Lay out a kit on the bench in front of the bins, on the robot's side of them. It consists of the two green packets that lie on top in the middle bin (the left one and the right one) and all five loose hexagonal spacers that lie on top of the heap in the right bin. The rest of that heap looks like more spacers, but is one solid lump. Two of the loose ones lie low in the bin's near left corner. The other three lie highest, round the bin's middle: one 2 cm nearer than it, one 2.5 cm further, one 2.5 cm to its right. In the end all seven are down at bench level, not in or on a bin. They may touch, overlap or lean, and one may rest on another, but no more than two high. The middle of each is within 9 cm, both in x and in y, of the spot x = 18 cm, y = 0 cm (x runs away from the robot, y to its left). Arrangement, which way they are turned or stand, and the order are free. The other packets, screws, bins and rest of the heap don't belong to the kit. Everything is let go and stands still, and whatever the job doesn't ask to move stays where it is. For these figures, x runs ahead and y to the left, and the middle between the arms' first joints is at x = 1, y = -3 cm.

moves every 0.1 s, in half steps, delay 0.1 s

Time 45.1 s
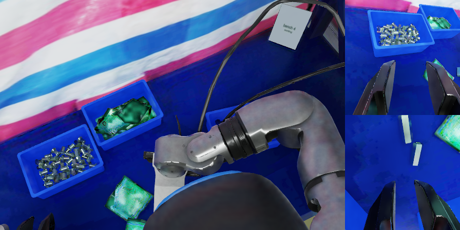C568 R506687300500600509400499504020e547626301 L448665269509549587594466509034e466646197

R587456536468414505500
R589478541469418503500
R593492550471422503500
R585508544479444500500
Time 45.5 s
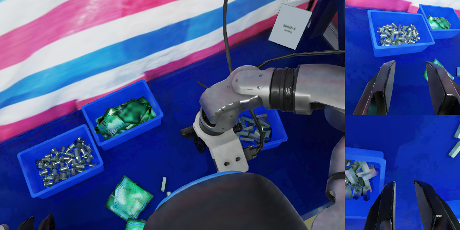C568 R520680308495600491410492458020e561616302 L448665269509549587594466509034e466646197

R575516538488468496500
R543512521495488497500
R521504516
R507498508
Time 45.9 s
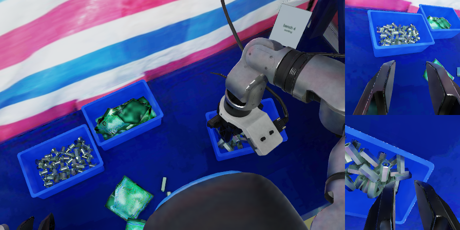C568 R531682313498599483420489441020e560618302 L448665269509549587594466509034e466646197

R505500503
hold
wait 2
R501520498499500497500
R500538496
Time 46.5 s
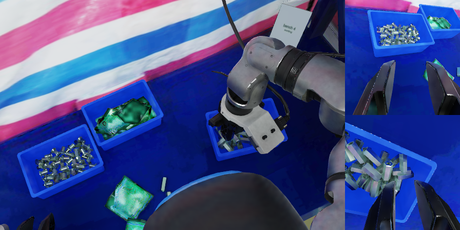C568 R531682313499599483420489441020e560618302 L448665269509549587594466509034e466646197

R500548496
R500544500
R500532500
R499524502
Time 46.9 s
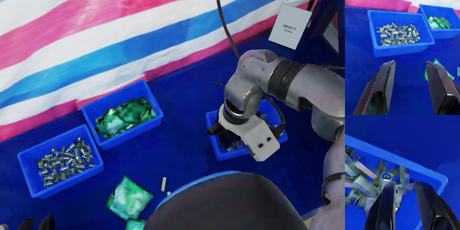C568 R531690312500598482420489441020e559622302 L448665269509549587594466509034e466646197

R497514501
R497510501
R500508500
R498506499
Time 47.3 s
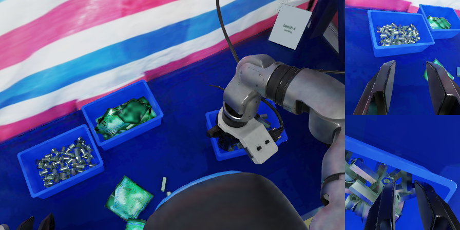C568 R531693312500599483420489441020e558624301 L448665269509549587594466509034e466646197

R498504499e496492503
R498504499e496490503
R503504499500500500494
R504504500501500498494
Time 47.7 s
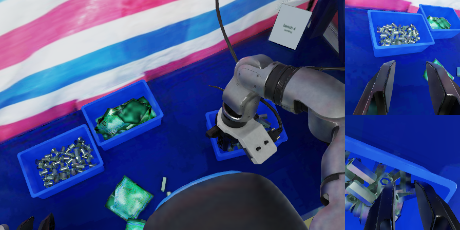C568 R531693312499598483420489441019e558623302 L448665269509549587594466509034e466646197

R503504499
hold
hold
hold
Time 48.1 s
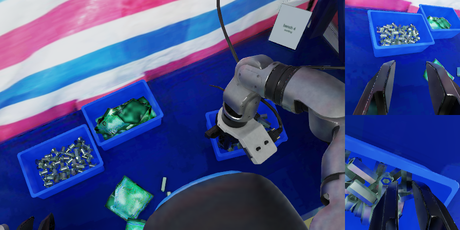C568 R531693312499599483420489441014e558623302 L448665269509549587594466509034e466646197

R501502498500500500485
R501502498500500500485
R501502498500500500490
R503500499500500500490
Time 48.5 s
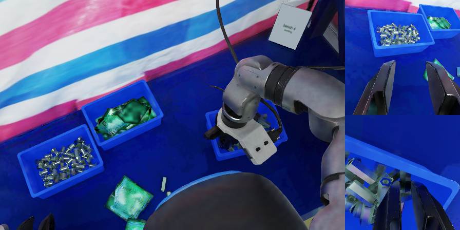C568 R531693312499599483420489441010e558623302 L448665269509549587594466509034e466646197

R503500499500500500490
hold
hold
hold
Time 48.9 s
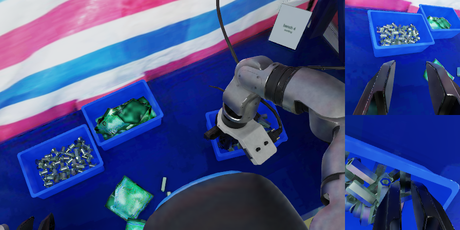C568 R531693312499599484420489441010e558623302 L448665269509549587594466509034e466646197

hold
R501482503
R500462504
R492430502497502501490
R482410499499506502490
R458434459496534498490
